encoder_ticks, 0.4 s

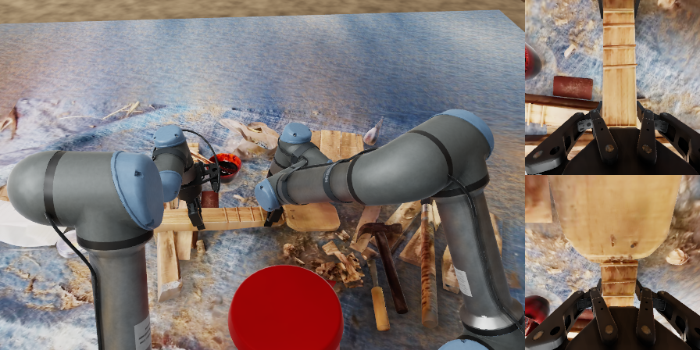R joints -56 -124 -96 -43 103 119, 592 -56 32, -3 26 -97, -100 -10 1, 61. L joints -96 -115 -104 -49 80 77, 572 138 57, 2 -17 -98, -99 -10 0, 62. Camera -370 26 1049, 75 -5 -66, -7 -100 0
1411,639,954,1558,3220,3397,61,961,742,865,1489,2960,2929,62

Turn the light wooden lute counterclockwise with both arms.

1411,671,967,1512,3220,3397,21,962,773,885,1438,2960,2930,22
